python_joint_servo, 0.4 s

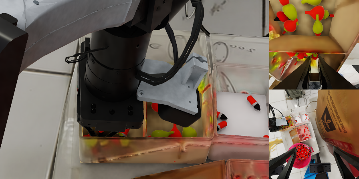R joints 15 78 98 -84 8 13, 279 -181 306, 45 -2 -89, -1 -100 1, 98. L joints -16 131 105 -67 -5 54, 412 123 33, -3 9 -100, -94 -33 0, 21. Camera 0 -3 703, 57 13 -81, 30 -95 6
right.servo_j([0.261, 1.367, 1.710, -1.462, 0.135, 0.235])
right.gripper.move(0.098)
left.servo_j([-0.285, 2.279, 1.833, -1.177, -0.079, 0.942])
left.gripper.move(0.021)

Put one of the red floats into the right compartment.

left.servo_j([-0.286, 2.308, 1.840, -1.180, -0.080, 0.941])
left.gripper.move(0.008)
